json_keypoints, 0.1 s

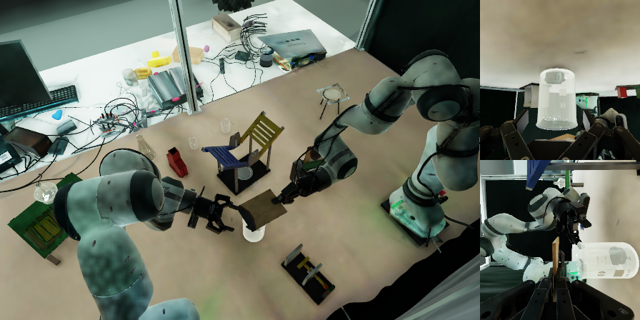R 220 5 176, 3 100 -1, 0 -1 -100, 5. L 265 145 92, -61 -71 -35, 76 -65 0, 88. Camera -189 381 1154, 52 -29 -80, -49 -87 0
{"right": {"points": [216.1, -115.4, 176.8, 220.1, 4.6, 188.7, 220.0, 4.4, 163.2]}, "left": {"points": [337.9, 231.0, 133.7, 306.1, 110.3, 91.8, 223.6, 180.6, 92.1]}}

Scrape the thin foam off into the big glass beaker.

{"right": {"points": [215.7, -116.1, 177.9, 219.9, 3.8, 188.0, 219.8, 3.8, 167.7]}, "left": {"points": [336.5, 231.6, 136.1, 304.7, 110.9, 94.2, 222.2, 181.2, 94.6]}}
